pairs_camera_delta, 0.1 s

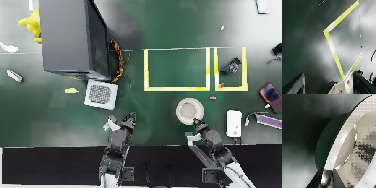R 312 155 892, -26 -58 77, -40 -66 -64, 11. L -47 118 791, 30 -66 69, 25 -64 -72, 55. Camera 962, -2 -2 -100

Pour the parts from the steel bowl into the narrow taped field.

R: position x=+2 y=+5 z=+18 rotation rx=-0.7 ry=+0.1 rz=+1.9 grip=-11 | L: rotation rx=-0.1 ry=+0.0 rz=+0.0 grip=+1
